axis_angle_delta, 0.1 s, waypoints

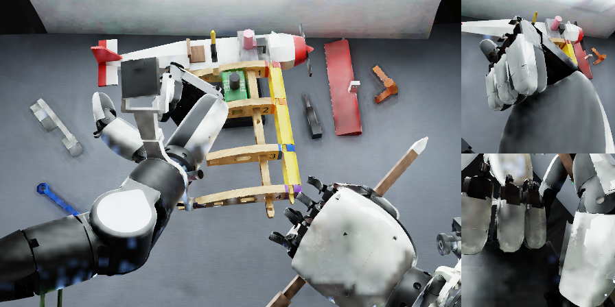R 322 -60 210, 14 24 -96, -60 -75 -27, 9, tips 38 88 67, 40 55 72, 25 72 4, 40 72 -9, 54 69 -26. L 524 180 198, 50 70 -51, 56 -71 -42, 60, tips 26 -112 72, 31 -29 74, 17 -69 6, 31 -69 -8, 46 -70 -20. Camera 169 52 745, 44 0 -90, 0 -100 0

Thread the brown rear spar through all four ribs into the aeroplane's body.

right position: -2.4 0.6 -1.8; rotation: -0.32 0.44 0.84 8.9; gripper: 0.0; thumb: 0.0 0.0 0.0; index: 0.0 0.0 0.0
left position: 2.6 -0.7 -0.5; rotation: -0.86 0.18 0.47 23.6; gripper: 6.6; thumb: 0.0 0.0 0.0; index: 0.0 -0.1 0.0
